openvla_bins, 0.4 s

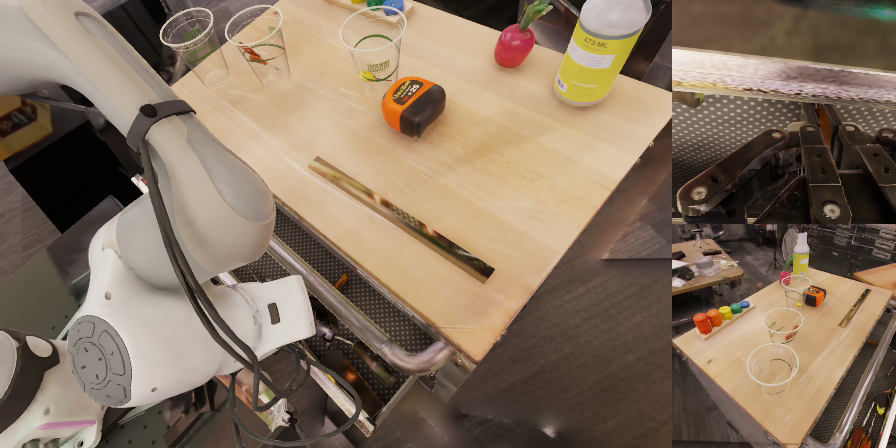R -18 120 583, 46 7 88, -78 -45 44, 9. Camera 451, -20 -46 -86

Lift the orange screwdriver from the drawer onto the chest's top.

127 126 129 129 129 130 1
